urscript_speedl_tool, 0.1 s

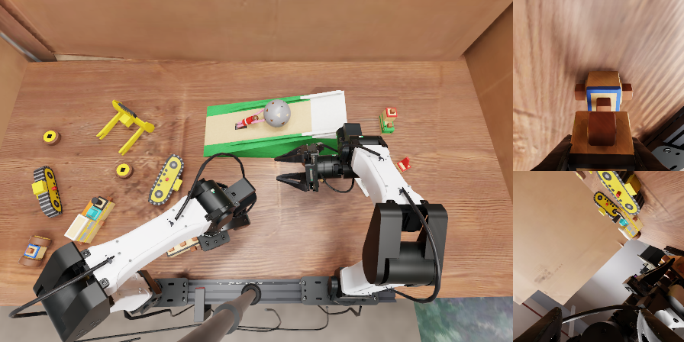R 57 664 235, -98 20 1, 13 69 -72, 44. L -126 754 90, -20 98 -9, 40 -1 -92, 32. Camera 850, 0 95 33, 100 0 0

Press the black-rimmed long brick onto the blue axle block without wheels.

speedl(in_tool([0.000, 0.000, 0.000, 0.00, 0.00, 0.00]), a=5) # right
rq_move(125) # right
speedl(in_tool([0.001, 0.003, 0.030, 0.01, -0.02, 0.02]), a=5) # left
rq_move(255) # left
